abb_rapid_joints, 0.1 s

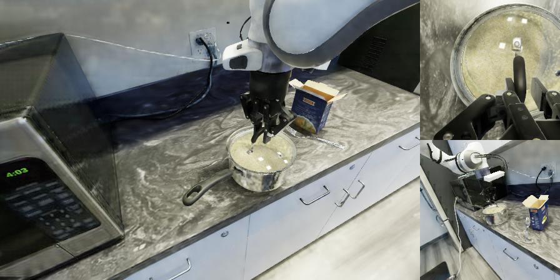R joints 18 20 1 -103 0 122 -82, 604 206 144, 0 0 -100, -98 -18 0, 27. Camera 323 458 466, 69 -29 -67, -45 -89 -8
MoveAbsJ [18.0,19.5,0.7,-103.0,-0.3,122.4,-82.3], vmax, fine, tool0;
g_MoveTo 26.6;

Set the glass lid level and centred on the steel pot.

MoveAbsJ [18.3,19.6,0.6,-101.7,-0.8,121.4,-81.8], vmax, fine, tool0;
g_MoveTo 25.9;
